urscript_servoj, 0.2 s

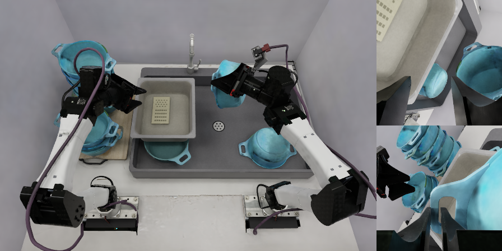R joints 18 68 58 5 -31 46, 320 -77 365, 64 77 -8, 51 -49 -71, 11. L joints -6 67 69 -41 21 -63, 316 185 297, 68 -41 -61, 45 -43 79, 46. Camera -190 30 975, 50 -2 -87, -1 -100 2
servoj([0.3188, 1.1868, 1.0178, 0.0876, -0.5342, 0.8054]) # right
rq_move(224) # right
servoj([-0.0966, 1.1745, 1.2062, -0.7076, 0.3582, -1.0929]) # left
rq_move(127) # left

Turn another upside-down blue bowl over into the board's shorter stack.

servoj([0.3842, 1.1654, 0.9760, 0.3539, -0.4711, 0.9867]) # right
rq_move(255) # right
servoj([-0.1727, 1.2407, 1.2328, -0.5937, 0.4345, -1.2181]) # left
